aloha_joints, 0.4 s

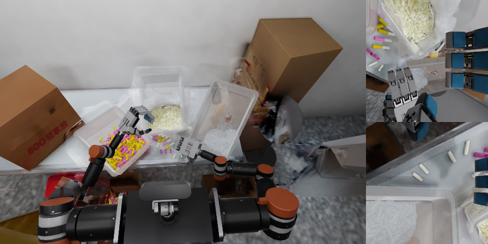R joints 147 -76 -1 92 -7 -29 -135, 427 -119 116, 18 -38 -91, -91 -42 0, 106, tips -101 -45 146, -141 -171 142, -114 -189 139, -84 -204 137. L joints -117 -73 -65 101 53 10 66, 526 114 348, 5 -70 -71, 95 -19 25, 26, tips -99 68 134, -93 106 130, -66 119 127, -39 132 120. Camera -103 -37 1370, 53 -4 -84, -5 -100 1
[-2.043, -1.278, -1.134, 1.757, 0.916, 0.172, 1.158, 0.18, -0.099, 0.068, 0.134, -0.093, 0.106, 0.130, -0.066, 0.119, 0.127, -0.039, 0.132, 0.120, 2.563, -1.320, -0.022, 1.611, -0.126, -0.503, -2.363, 0.75, -0.101, -0.045, 0.146, -0.141, -0.171, 0.142, -0.114, -0.189, 0.139, -0.084, -0.204, 0.137]

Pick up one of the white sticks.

[-2.119, -1.261, -0.960, 1.777, 1.336, 0.280, 1.028, 0.19, -0.100, 0.069, 0.133, -0.093, 0.106, 0.130, -0.066, 0.119, 0.127, -0.039, 0.133, 0.120, 2.563, -1.320, -0.022, 1.611, -0.126, -0.503, -2.363, 0.77, -0.101, -0.045, 0.146, -0.141, -0.170, 0.142, -0.113, -0.189, 0.139, -0.084, -0.204, 0.137]
